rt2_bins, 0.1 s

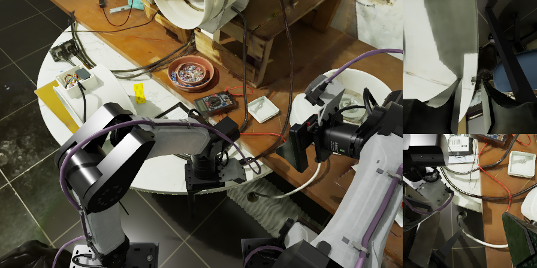R 195 -207 210, 66 56 -51, 65 -76 0, 87. L 184 17 -19, -6 -4 -100, -100 -5 6, 25. Camera -118 5 697, 56 -2 -83, -3 -100 0

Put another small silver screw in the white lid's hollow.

0 128 128 128 128 128 128 0 128 129 128 128 129 126 178
